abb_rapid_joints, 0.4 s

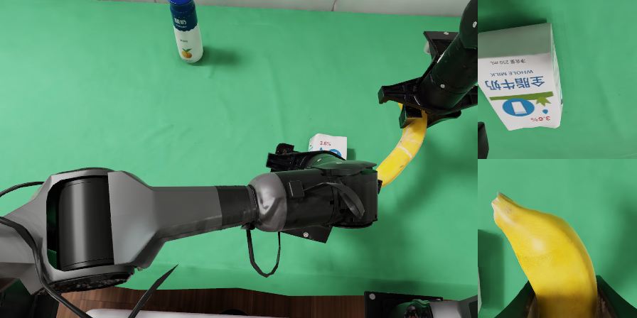R joints -1 100 -69 -1 65 -3, 317 -313 118, -5 1 -100, 4 -100 -1, 29. L joints -75 134 -113 29 69 106, 226 -150 104, 45 -1 -89, 16 98 7, 91. Camera 5 -42 695, 36 2 -93, 7 -100 0
T_ROB_R: MoveAbsJ [-1.0,99.8,-68.8,-0.9,64.9,-2.7], vmax, fine, tool0;
T_ROB_R: g_MoveTo 29.1;
T_ROB_L: MoveAbsJ [-74.8,133.7,-113.4,29.1,68.6,105.8], vmax, fine, tool0;
T_ROB_L: g_MoveTo 91.3;

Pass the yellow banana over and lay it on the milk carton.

T_ROB_R: MoveAbsJ [20.0,102.8,-73.2,1.9,66.2,11.5], vmax, fine, tool0;
T_ROB_R: g_MoveTo 18.4;
T_ROB_L: MoveAbsJ [-79.9,108.6,-81.8,33.9,58.6,112.7], vmax, fine, tool0;
T_ROB_L: g_MoveTo 76.5;
